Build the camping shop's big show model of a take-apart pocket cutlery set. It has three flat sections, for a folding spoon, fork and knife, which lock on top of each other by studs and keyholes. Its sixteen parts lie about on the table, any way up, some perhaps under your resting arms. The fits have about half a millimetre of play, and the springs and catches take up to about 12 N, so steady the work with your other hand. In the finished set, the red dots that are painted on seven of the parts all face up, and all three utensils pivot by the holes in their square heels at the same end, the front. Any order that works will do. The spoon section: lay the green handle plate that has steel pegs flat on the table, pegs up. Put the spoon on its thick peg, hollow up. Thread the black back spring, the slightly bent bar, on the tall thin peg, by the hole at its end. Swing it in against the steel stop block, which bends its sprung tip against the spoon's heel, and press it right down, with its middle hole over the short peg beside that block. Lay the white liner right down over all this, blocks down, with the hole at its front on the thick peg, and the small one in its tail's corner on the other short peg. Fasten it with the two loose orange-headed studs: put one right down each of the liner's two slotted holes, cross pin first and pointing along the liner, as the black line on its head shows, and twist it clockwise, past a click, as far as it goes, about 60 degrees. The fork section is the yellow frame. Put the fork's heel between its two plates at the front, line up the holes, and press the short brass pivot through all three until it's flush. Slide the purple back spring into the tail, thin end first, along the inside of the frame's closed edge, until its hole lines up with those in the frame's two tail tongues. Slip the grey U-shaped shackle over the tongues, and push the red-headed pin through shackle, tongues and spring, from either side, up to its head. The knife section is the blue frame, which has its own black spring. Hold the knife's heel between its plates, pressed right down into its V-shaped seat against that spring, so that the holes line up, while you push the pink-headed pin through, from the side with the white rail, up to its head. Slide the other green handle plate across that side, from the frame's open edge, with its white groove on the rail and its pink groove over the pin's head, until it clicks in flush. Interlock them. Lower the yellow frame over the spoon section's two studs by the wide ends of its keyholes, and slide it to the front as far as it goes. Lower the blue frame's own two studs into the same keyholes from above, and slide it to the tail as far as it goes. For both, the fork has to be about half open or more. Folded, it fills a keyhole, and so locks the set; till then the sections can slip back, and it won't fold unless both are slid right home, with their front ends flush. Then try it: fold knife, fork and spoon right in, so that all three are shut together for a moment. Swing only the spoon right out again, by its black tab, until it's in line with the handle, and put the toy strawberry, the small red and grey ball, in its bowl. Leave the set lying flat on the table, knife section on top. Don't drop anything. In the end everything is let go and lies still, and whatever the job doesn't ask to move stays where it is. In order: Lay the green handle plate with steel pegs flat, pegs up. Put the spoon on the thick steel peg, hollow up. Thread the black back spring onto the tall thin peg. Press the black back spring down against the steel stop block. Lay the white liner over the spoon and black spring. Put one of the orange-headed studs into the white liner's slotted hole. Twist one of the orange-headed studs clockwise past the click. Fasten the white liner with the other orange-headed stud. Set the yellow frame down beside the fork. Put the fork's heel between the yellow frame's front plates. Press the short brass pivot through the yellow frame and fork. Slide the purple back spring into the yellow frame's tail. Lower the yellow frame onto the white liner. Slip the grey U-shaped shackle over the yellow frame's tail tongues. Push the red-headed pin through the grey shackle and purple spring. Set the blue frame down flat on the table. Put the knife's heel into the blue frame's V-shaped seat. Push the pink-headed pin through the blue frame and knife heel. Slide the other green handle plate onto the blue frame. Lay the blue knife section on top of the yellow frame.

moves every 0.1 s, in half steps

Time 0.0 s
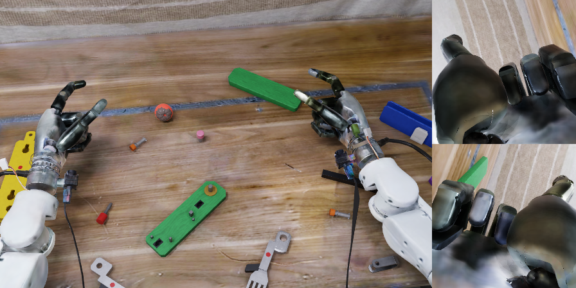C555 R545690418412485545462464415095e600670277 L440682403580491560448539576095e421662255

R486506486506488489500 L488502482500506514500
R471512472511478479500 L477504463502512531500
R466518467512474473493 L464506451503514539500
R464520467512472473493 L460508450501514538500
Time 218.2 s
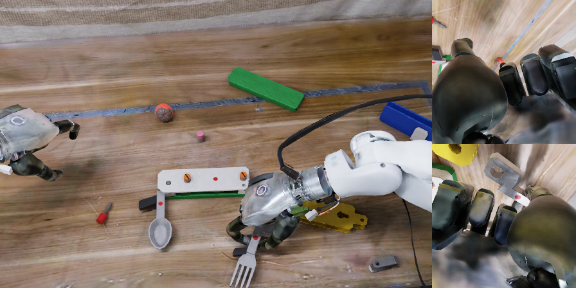C555 R517713341491597476592500462014e614653290 L428686374508596525524473593063e387584267

R489532525 L573518514507516495500
R498538516 L571518513507516495500e513522540
R495520507 L571518515507514495500e513526538
R498506502 L573518516509514493500
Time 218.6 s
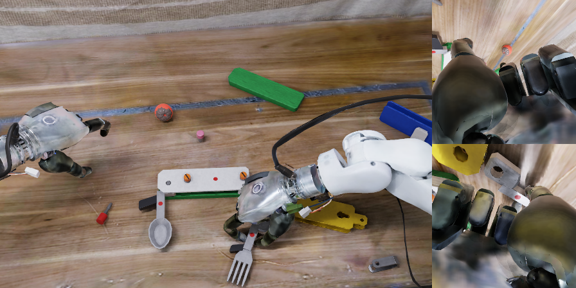C555 R516718344491597476592499461014e610655292 L442688377515594530533467588063e389587275

L573516514509516493500
L571518511507516495500
L573518514507516495500
L573516516507516495500
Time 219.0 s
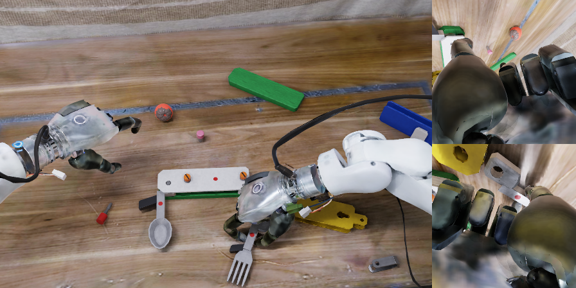C555 R516718344491597476592499461014e610655292 L455690381522592534540460582063e394591283

L573518516509516495500
L575518514509516495500
L573518512507516495500
L573516514507516495500
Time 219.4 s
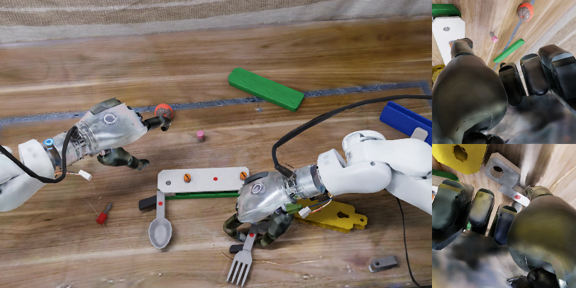C555 R516718344491597476592499462014e610655292 L468692384529588537547454575063e400596292

L575516516509516495500e534544533
L573516514509514495500e533546529
L575516516507514493500
L577516516507516493500
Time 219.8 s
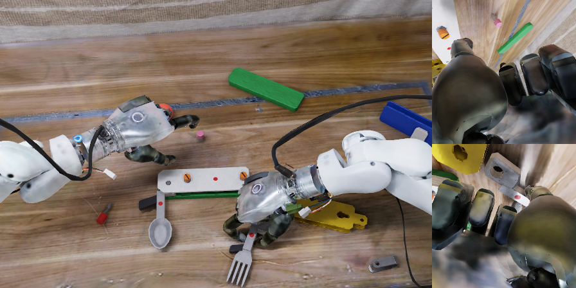C555 R516718344491597476592499462014e610655292 L482694388536585539553447567063e407604298

L575514516507516493500
L573516514509516493500e545554522
L573516514509514495500e548558518
L569514515507512493500
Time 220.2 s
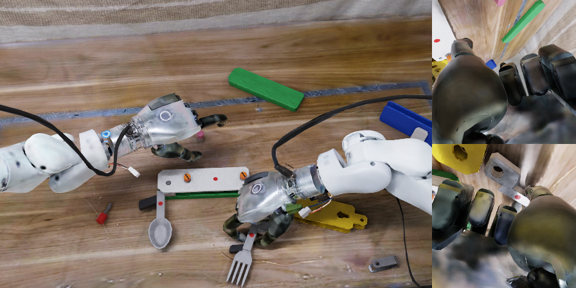C555 R516718344491597476592499462014e610655292 L495696391543581540557442557063e416612303

L547508508505508495500
L537510507503506496500
L535510507503506496500
L537508507504508497500e532536502
